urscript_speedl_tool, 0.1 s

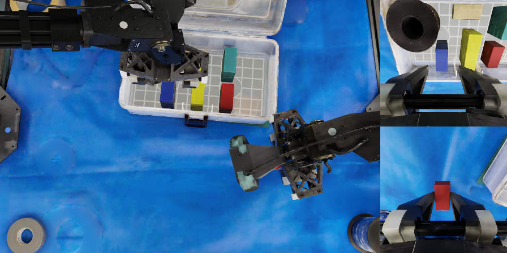R 184 711 87, 1 100 0, -23 1 97, 25. L -45 674 237, 1 100 0, 100 -1 -8, 50. Camera 787, 0 98 21, 100 0 0

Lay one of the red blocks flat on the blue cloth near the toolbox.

speedl(in_tool([-0.004, -0.008, 0.021, 0.04, 0.00, 0.15]), a=5) # right
rq_move(200) # right
speedl(in_tool([0.003, -0.006, 0.001, 0.00, 0.00, 0.00]), a=5) # left
rq_move(48) # left
